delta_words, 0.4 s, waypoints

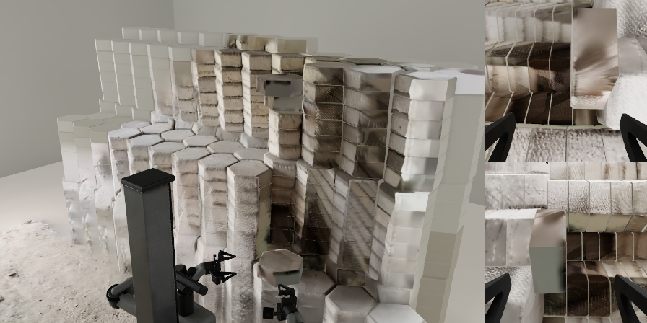R 155 1155 1544, -31 0 95, 1 -100 0, 90. L -41 1147 1756, 99 -3 15, 3 100 1, 90. Base. Camera 1740, 0 34 94, 100 0 0

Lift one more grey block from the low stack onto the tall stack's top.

R right 13 down 26 away 82 ccw 2 tipleft 2 L right 72 down 27 near 22 ccw 2 tipleft 1 close 1 B500500500
